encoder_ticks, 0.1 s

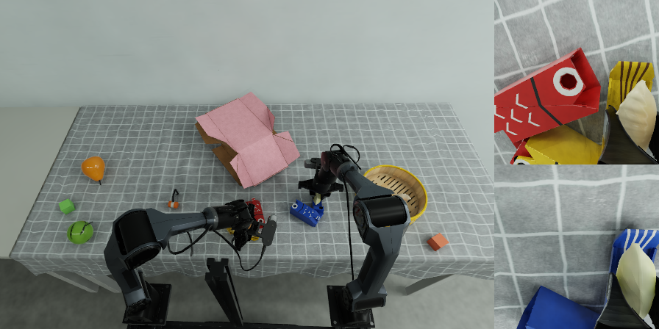R joints 9 108 -70 1 58 12, 336 -232 31, -2 0 -100, -8 -100 0, 20. L joints -60 101 -63 13 48 39, 203 11 37, 19 -3 -98, -94 30 -19, 22. Camera -154 -21 939, 57 3 -82, 2 -100 -2
2148,3281,1254,2060,2708,2189,20,1366,3202,1330,2192,2591,2493,22

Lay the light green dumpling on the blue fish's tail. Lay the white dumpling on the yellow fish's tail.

2141,3286,1263,2055,2693,2193,0,1367,3206,1349,2196,2560,2486,0
